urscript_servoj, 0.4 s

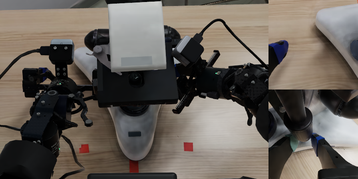R joints 48 18 -72 20 33 37 27, 411 -62 83, 47 70 -54, 83 -56 -1, 20. L joints -29 -6 19 43 -16 9 10, 439 137 63, 80 -3 -60, -4 -100 -1, 99. Camera -70 9 818, 52 -1 -85, -2 -100 0
servoj([0.8294, 0.3059, -1.2526, 0.3459, 0.5716, 0.6496, 0.4740]) # right
rq_move(204) # right
servoj([-0.5148, -0.0987, 0.3258, 0.7436, -0.2813, 0.1580, 0.1730]) # left
rq_move(2) # left

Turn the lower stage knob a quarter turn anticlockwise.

servoj([0.8294, 0.2984, -1.2565, 0.3426, 0.5703, 0.6411, 0.4680]) # right
rq_move(166) # right
servoj([-0.5003, -0.0976, 0.3343, 0.7371, -0.2815, 0.1460, 0.1961]) # left
rq_move(0) # left
